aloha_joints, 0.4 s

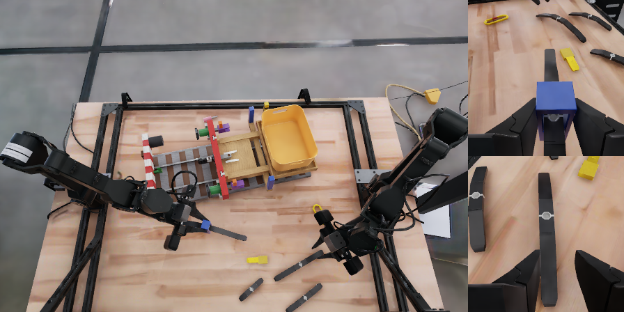R joints 50 64 19 -4 17 19, -179 -247 58, -30 63 -71, 90 43 0, 25. L joints -18 83 29 23 -2 -1, -108 88 109, -22 -84 -50, -97 25 -1, 25. Camera -315 -10 1017, 43 1 -90, -1 -100 -1
[-0.306, 1.457, 0.514, 0.398, -0.033, -0.015, 0.31, 0.871, 1.122, 0.339, -0.077, 0.291, 0.335, 0.32]

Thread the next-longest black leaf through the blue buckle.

[-0.306, 1.457, 0.514, 0.398, -0.033, -0.015, 0.00, 0.907, 1.100, 0.311, -0.070, 0.306, 0.342, 0.32]
